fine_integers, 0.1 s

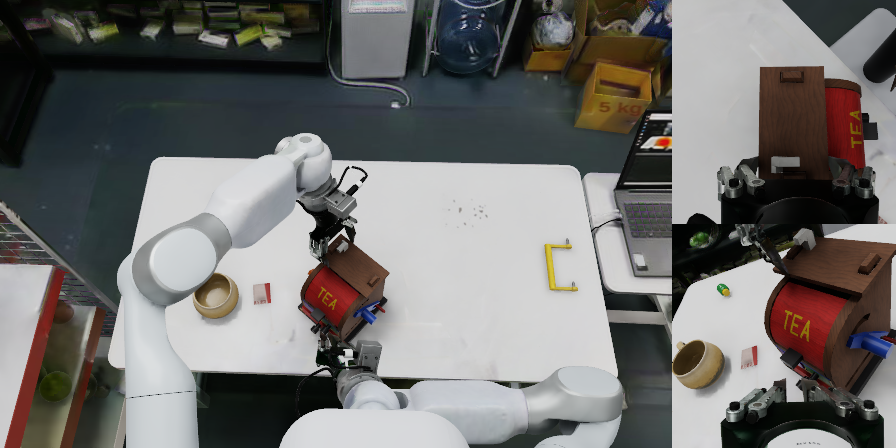R 394 43 156, 64 31 -70, 5 -93 -37, 17. L 569 16 193, -17 -20 -97, -76 66 0, 78. Camera 48 -13 1338, 46 3 -89, 3 -100 -2
39411,4257,15572,-25979,1206,-9543,1697,56891,1578,19313,12028,-26331,1555,7772

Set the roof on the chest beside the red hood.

39399,4265,15558,-25972,1196,-9543,1804,56813,1671,18947,12029,-26326,1538,3627
